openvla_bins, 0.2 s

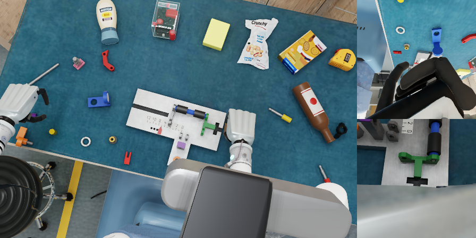R 156 31 1075, -46 9 88, 20 -96 20, 27, tips -30 81 134, -35 123 134, -30 80 72, -46 83 67, -64 89 60. L -383 -27 959, 57 22 79, 10 -98 20, 27, tips 34 79 134, 39 122 132, 32 81 71, 49 85 65, 65 90 57. Camera 1125, 0 -19 -98

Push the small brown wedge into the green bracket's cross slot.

117 124 127 139 98 149 0 128 128 128 128 128 128 128 128 128 128 128 128 128 128 128 128 128 128 128 128 128 79 128 128 128 128 128 128 128 128 128 128 128 128 128 128 128
